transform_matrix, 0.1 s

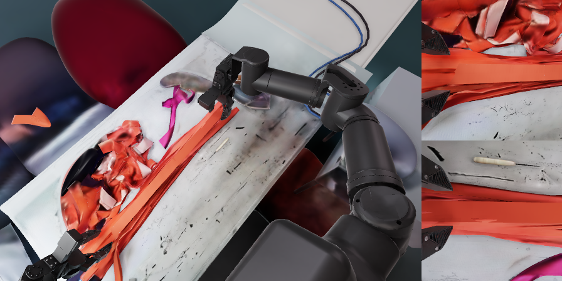R 517 -312 56, -3 17 -98, 98 18 1, 53. L 420 288 59, 8 -50 -86, -99 -15 -1, 53. Camera 187 19 917, 28 -25 -93, -68 -74 0
right matrix: -0.176 0.984 -0.026 0.517 0.969 0.178 0.171 -0.312 0.173 0.005 -0.985 0.056; gripper: 0.053
left matrix: 0.127 -0.988 0.083 0.420 -0.855 -0.152 -0.496 0.288 0.502 -0.008 -0.865 0.059; gripper: 0.053

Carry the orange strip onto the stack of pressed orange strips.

right matrix: -0.175 0.984 -0.028 0.517 0.969 0.177 0.170 -0.313 0.172 0.003 -0.985 0.070; gripper: 0.054
left matrix: 0.123 -0.989 0.075 0.419 -0.852 -0.145 -0.503 0.283 0.508 -0.002 -0.861 0.073; gripper: 0.054
